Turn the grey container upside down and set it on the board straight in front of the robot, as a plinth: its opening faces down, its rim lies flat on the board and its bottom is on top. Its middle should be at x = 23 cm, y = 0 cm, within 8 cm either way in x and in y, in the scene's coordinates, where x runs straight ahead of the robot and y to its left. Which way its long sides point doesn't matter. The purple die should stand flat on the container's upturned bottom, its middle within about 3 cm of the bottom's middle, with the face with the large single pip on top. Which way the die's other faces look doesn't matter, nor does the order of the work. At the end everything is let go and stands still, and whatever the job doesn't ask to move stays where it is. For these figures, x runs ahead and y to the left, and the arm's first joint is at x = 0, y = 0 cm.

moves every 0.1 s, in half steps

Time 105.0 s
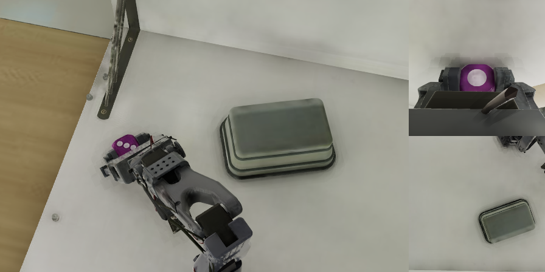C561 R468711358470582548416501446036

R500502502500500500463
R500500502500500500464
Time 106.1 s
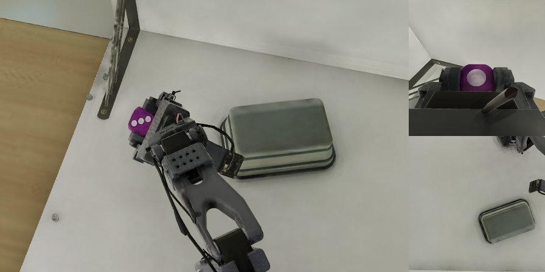C561 R478694364475576560466551421036

R576452530533452435490
R580456527530454432490
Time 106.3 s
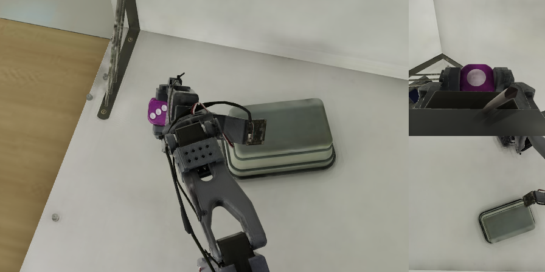C561 R485690366482574564497565424036

R587468524527456430490
R592478518527460426490
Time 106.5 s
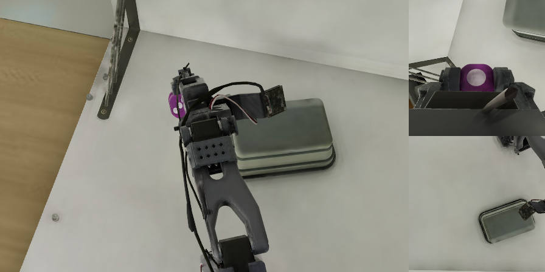C561 R494687368489571569530569434036

R599492511522464423490
R601498504519466422490
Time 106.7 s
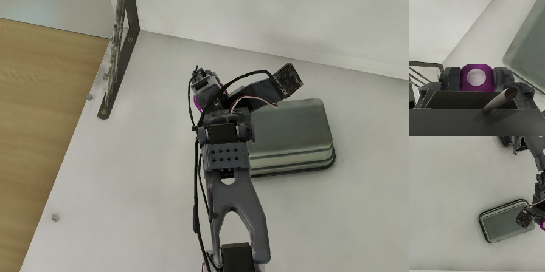C561 R503686369498568573559560446036

R603500495513470419490
R604500489508472416490
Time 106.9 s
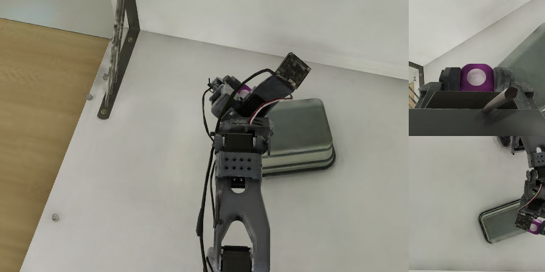C561 R513687368508564576582539458036

R591506486503476423490
R578512481497482433490
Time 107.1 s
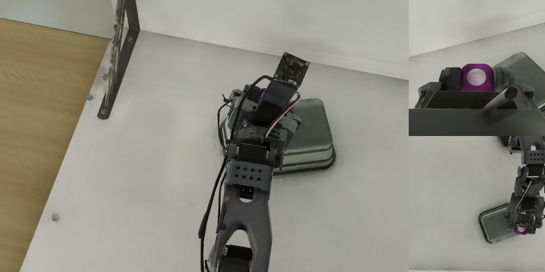C561 R521688367518561578593515467036

R552522484497492460490
R529528491500498482490
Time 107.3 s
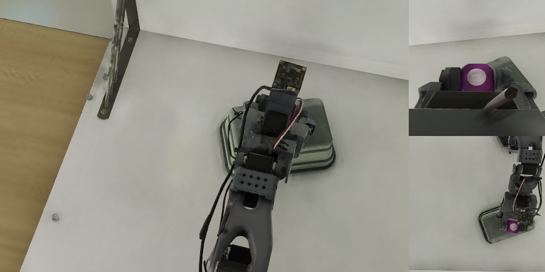C561 R526691366522559578595503470036

R514520497500498492490
R508512498
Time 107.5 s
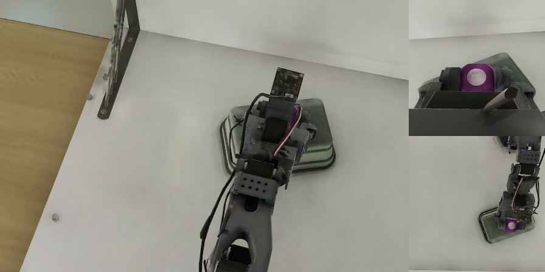C561 R526693365523558578596501471036

R504504501
R504500499
